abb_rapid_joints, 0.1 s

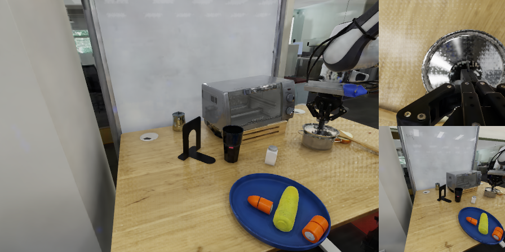R joints -24 3 -9 -136 1 140 58, 421 -269 113, 0 1 -100, 100 -4 0, 3. Camera 291 528 422, 68 -61 -41, -68 -73 -4
MoveAbsJ [-23.7,2.8,-9.0,-136.5,0.9,140.2,57.9], vmax, fine, tool0;
g_MoveTo 2.9;

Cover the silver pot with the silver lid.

MoveAbsJ [-25.2,7.9,-9.9,-130.7,1.6,139.4,52.9], vmax, fine, tool0;
g_MoveTo 0.0;
